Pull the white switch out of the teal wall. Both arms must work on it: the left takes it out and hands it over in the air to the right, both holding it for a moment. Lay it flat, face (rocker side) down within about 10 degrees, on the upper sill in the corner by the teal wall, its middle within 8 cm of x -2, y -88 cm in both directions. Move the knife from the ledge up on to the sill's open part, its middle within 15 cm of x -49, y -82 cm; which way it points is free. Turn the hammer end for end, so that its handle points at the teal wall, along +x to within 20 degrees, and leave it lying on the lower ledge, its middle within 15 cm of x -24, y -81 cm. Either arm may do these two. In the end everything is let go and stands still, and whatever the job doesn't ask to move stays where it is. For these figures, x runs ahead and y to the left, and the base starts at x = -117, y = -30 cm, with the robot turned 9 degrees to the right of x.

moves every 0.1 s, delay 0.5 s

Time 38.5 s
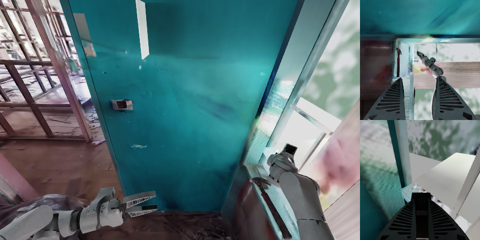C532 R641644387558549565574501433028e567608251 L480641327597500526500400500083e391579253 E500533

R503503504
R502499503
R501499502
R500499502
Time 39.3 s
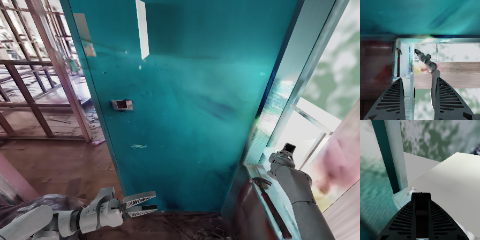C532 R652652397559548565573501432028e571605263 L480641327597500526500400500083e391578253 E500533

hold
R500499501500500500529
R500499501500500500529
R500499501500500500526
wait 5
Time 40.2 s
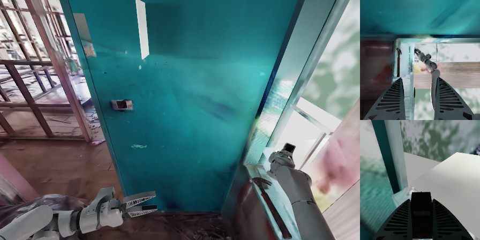C532 R652653398560548565573501432053e571605264 L480641327597500526500400500083e391578253 E500533

hold
R497495497
R495491494
R486488487498499499500
R478488481496498498500
R465496480492493496500
R456505480488489494500
R452512480485487492500
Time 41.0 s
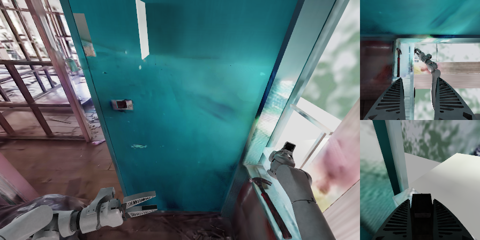C532 R651650398560547565573500432055e571605263 L480641327597500526500400500083e391578253 E500533

R451515480483486491500
R453516479483485491500
R455515480483485490500
R469522477484486494500e508500492
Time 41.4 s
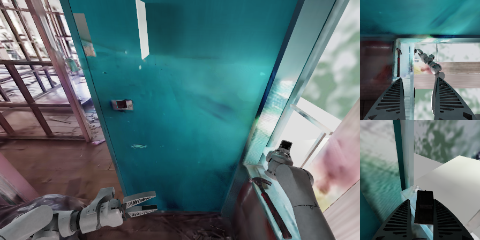C532 R640646392557550565578492437055e570607257 L480641327597500526500400500083e391578253 E500533

R484528475485486499500e519498491
R505538469486486506500
R521547464487487511500
R532548462487488511500
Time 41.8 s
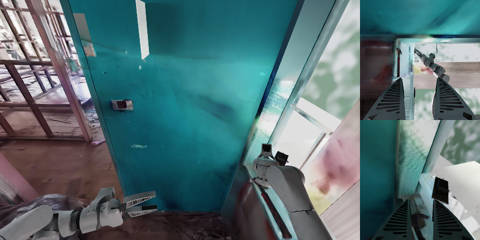C532 R619652386550559564587471459055e572608252 L480641327597500526500400500083e391578253 E500533

R532547464488488511500
R527533474492492507500
R522522482494495504500
R509510491497498503500e517489498
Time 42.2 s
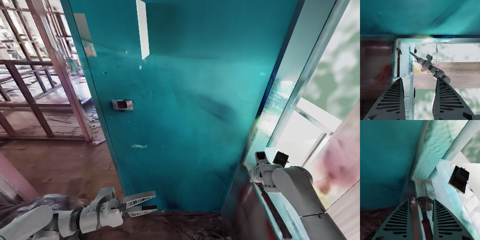C532 R612665376534573560594469485055e582606248 L480641327597500526500400500083e391578253 E500533

R505503497e509494498
R502500499
R500501499
hold
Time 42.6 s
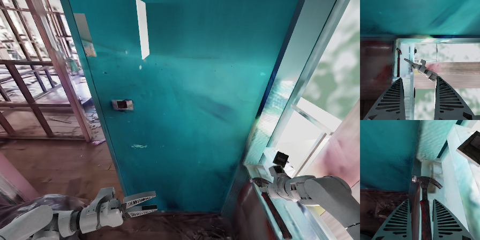C532 R622681364515584552598481502055e600599242 L480641327597500526500400500083e391578253 E500533

hold
hold
hold
hold
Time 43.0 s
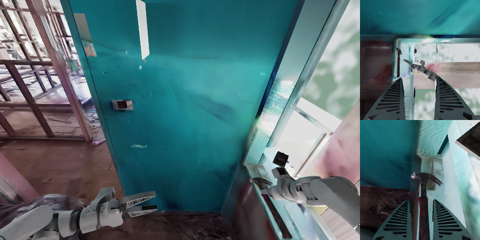C532 R623682363513585551598483504055e604596242 L480641327597500526500400500083e391578253 E500533

hold
R502505501498500500500
R504510502495501500500
R509517506489502501500
R512521509486503502500
R517517515488504501500
R516515516491503500500
R511514515495502500500e496490534
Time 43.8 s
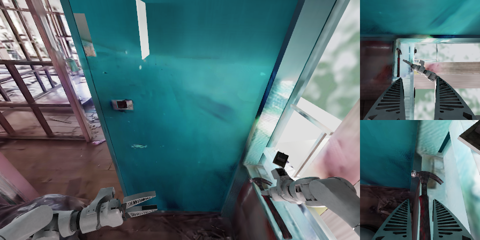C532 R623685362513586549599483504055e604596244 L480641327597500526500400500083e391578253 E500533

R507513515
R507508514
R503506509
R501502506
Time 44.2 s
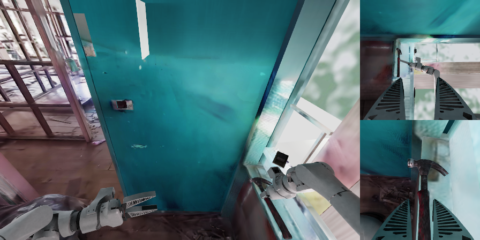C532 R627696363512594532599486504055e602594261 L480641327597500526500400500083e391578253 E500533

R500499504
R501498503
R501498503
R501498503
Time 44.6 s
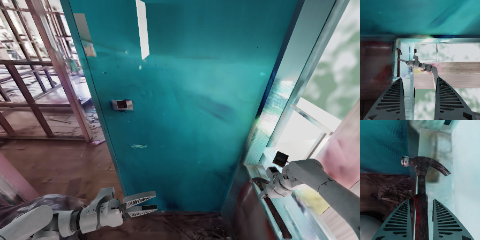C532 R629702366512595528599487503055e600592270 L480641327597500526500400500083e391578253 E500533

R501498503
hold
hold
hold
hold
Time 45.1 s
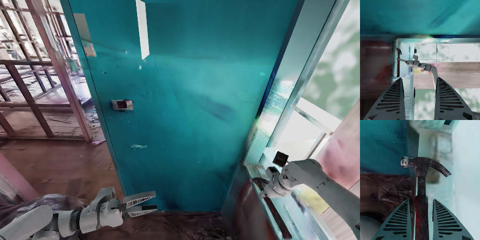C532 R629702367512595529599487503055e600592271 L480641327597500526500400500083e391578253 E500533

R500500500500500500460
R500500500500500500460
R501500500500500500464
R500500500500500500465
R500500500500500500465
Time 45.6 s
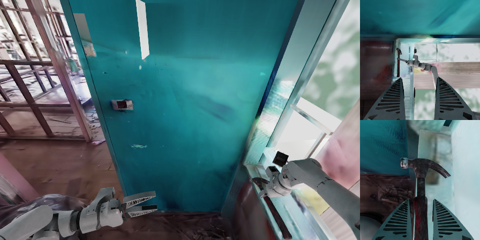C532 R629702367512595529599486503055e600592271 L480641327597500526500400500083e391578253 E500533

R500500500500500500465
hold
hold
hold
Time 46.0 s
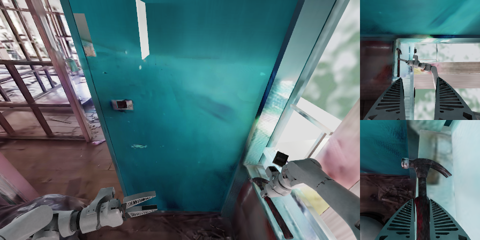C532 R629702367512595529599487503036e600592271 L480641327597500526500400500083e391578253 E500533

hold
R498495500
R496491500
R487481498500498500490
R480474495499495500490
R471478490498487500490
R469485487497481499490
R469493482495476498490
R474495483495473498490e530477494
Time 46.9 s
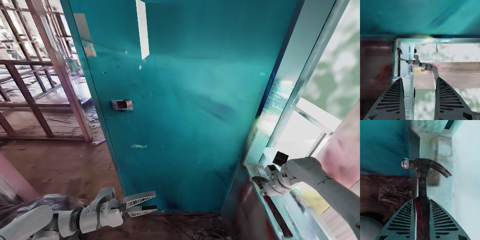C532 R627699368512595529599486504036e601592270 L480641327597500526500400500083e391578253 E500533

R475492490497472498490e528474498
R478487497499473498490
R476488496498473499490
R474490493497473499490
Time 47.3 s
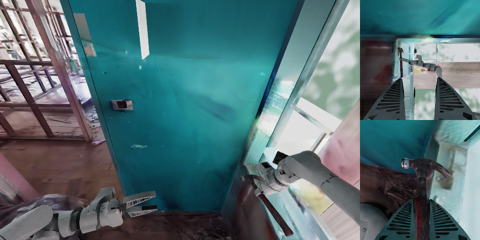C532 R614693364506596528596487525036e606590266 L480641327597500526500400500083e391578253 E500533

R480490495497473499490
R482491495497472499490
R486491495497473499490
R486492494496473500490
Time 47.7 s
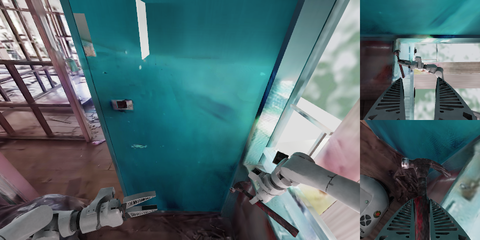C532 R602693356498598521578488561036e615582264 L480641327597500526500400500083e391578253 E500533

R486494492496473500490
R487494492496473499490
R490495491495473499490
R492496490495472500490
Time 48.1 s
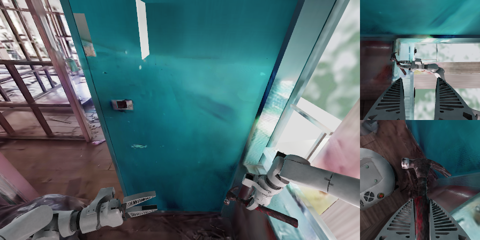C532 R594693350493599512548493587036e619576266 L480641327597500526500400500083e391578253 E500533

R499496490495472500490
R505497488494473500490
R509497489494473499490
R510497489494473499490
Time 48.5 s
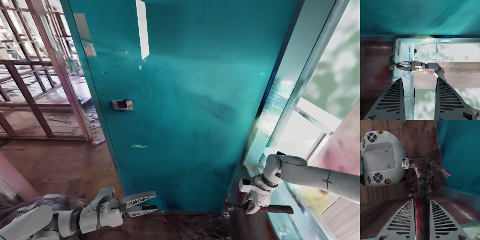C532 R589692344492600501511499599036e620573269 L480641327597500526500400500083e391578253 E500533

R510497488494473499490
R511497488494472500490
R513497487493472500490
R517497487493473499490
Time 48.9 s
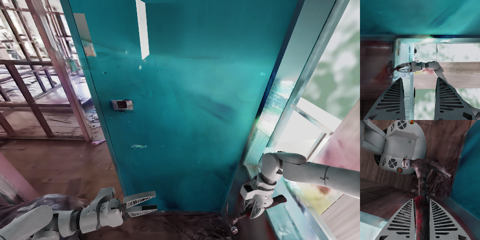C532 R590692338495599490472508596035e619572272 L480641327597500526500400500083e391578253 E500533

R522498487493473499490
R527498487492473499490e494492517
R530498487492473499490e494491517
R530493497494473500490
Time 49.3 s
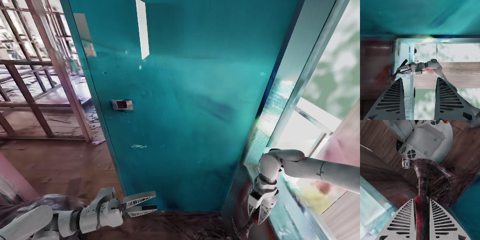C532 R596691332502598480437517576035e617571276 L480641327597500526500400500083e391578253 E500533

R529495492493473500490
R530498486492473500490
R529501488494478500490
R530504490495483500490
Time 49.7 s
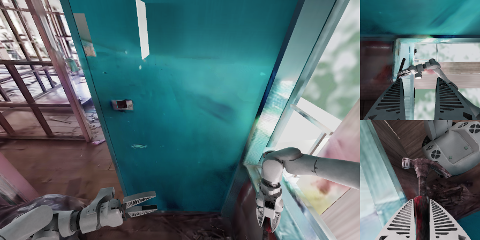C532 R607692324514595471414526544035e614571282 L480641327597500526500400500083e391578253 E500533

R528509493497491500490
R526513494498496500490
R518514495e494501506
R511514495e493500507
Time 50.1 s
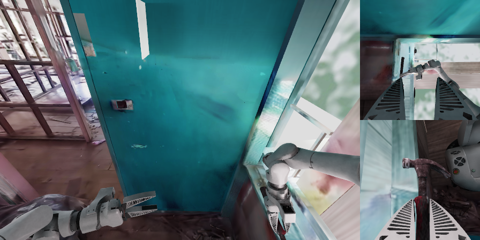C532 R620691320526592470405529506035e612570286 L480641327597500526500400500083e391578253 E500533

R504508508
R501505508
R502503505
R502502504
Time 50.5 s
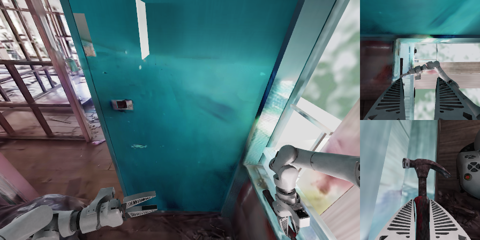C532 R632695317530590470405530492035e611570287 L480641327597500526500400500083e391578253 E500533

R502502503
R502501503
R501501503
R501501503
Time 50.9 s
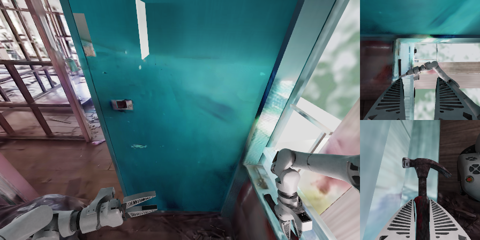C532 R634698316530590469405529492035e609571288 L480641327597500526500400500083e391578253 E500533

R501501502
hold
hold
hold
hold
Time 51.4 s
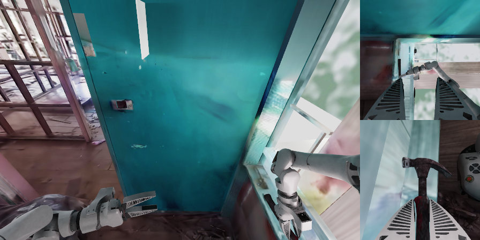C532 R634698317530591470405529493035e609571288 L480641327597500526500400500083e391578253 E500533

R501500500500500500528
R501500499500500500528
R500500499500500500526
R497500498499501501505
R496501498
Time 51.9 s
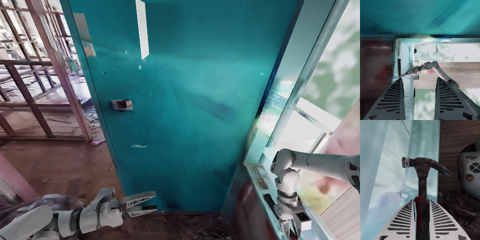C532 R634698318530591470405529493035e609571288 L480641327597500526500400500083e391578253 E500533

R497500498
R500499498
hold
hold
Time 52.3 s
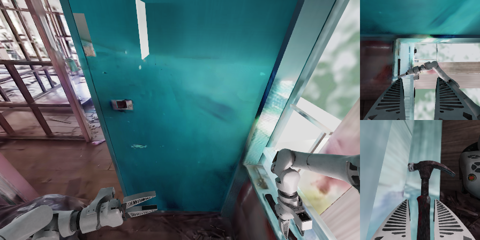C532 R635698318531590471405530493061e609571288 L480641327597500526500400500083e391578253 E500533

hold
hold
R497495502
R495491503
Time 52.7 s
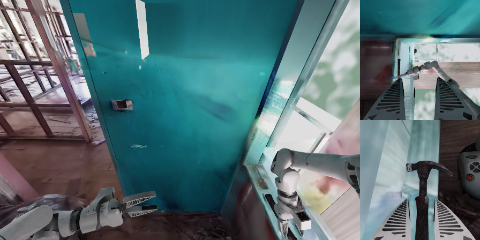C532 R634698318530591470405529493061e608571289 L480641327597500526500400500083e391578253 E500533

R487479507
R482469511
R480462512
R480458511e517473500
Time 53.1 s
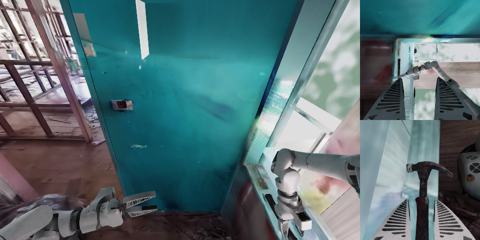C532 R634698317530590469405529493061e609571289 L480641327597500526500400500083e391578253 E500533

R484465509e514474501
R489473513
R494486509
R498495505
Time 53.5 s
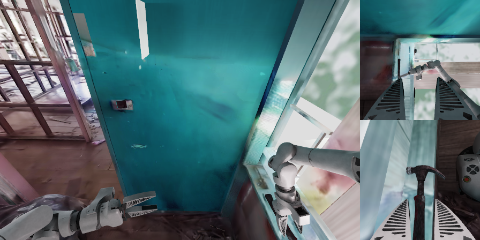C532 R629690319530590469405529492061e611567289 L480641327597500526500400500083e391578253 E500533

R499499502
R499499502
hold
hold
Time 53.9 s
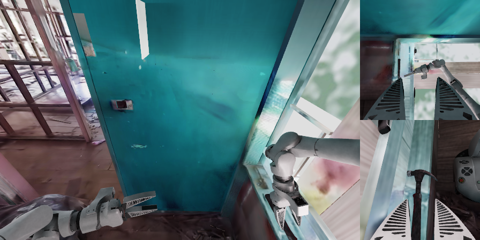C532 R623678321530590469405529492061e615560289 L480641327597500526500400500083e391578253 E500533

hold
hold
hold
hold
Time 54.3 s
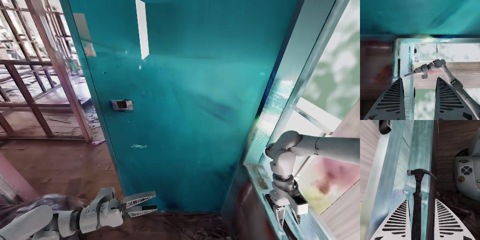C532 R623677321530590469405529493061e616559289 L480641327597500526500400500083e391578253 E500533

hold
hold
hold
hold
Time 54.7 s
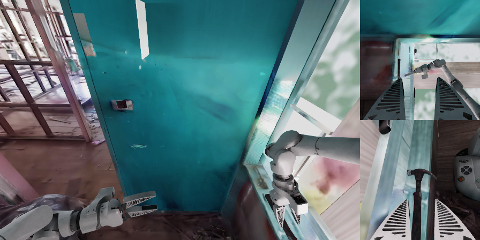C532 R623677321530590470405529493061e616559289 L480641327597500526500400500083e391578253 E500533

hold
hold
hold
hold
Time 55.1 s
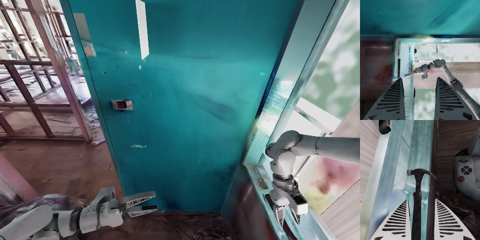C532 R623677321530590470405529493061e616559289 L480641327597500526500400500083e391578253 E500533

done
